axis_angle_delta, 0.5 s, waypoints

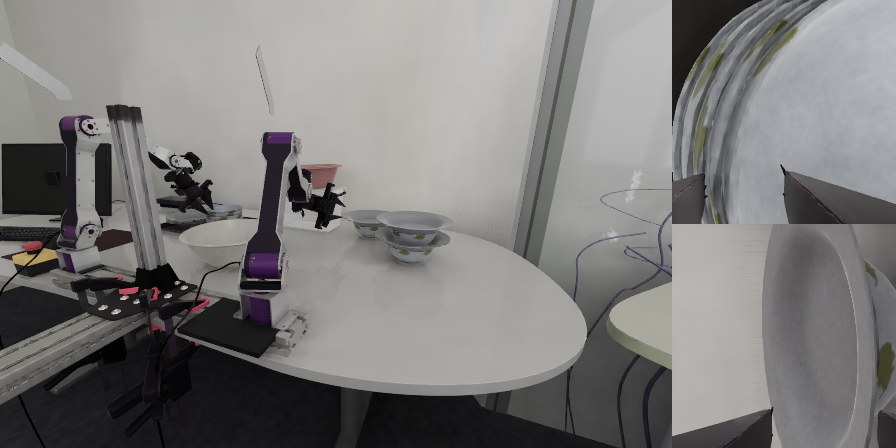R 557 -235 123, 79 -49 -35, -30 18 -94, 39. L 438 291 110, 56 -6 -83, 82 -9 56, 27. Camera -372 -583 348, 90 36 -27, 37 -93 0

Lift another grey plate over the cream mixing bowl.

right position: 3.3 -2.0 -3.6; rotation: -0.49 -0.84 -0.23 2.2; gripper: 4.0
left position: 0.0 0.0 0.0; rotation: -0.03 1.00 0.02 0.1; gripper: 2.8
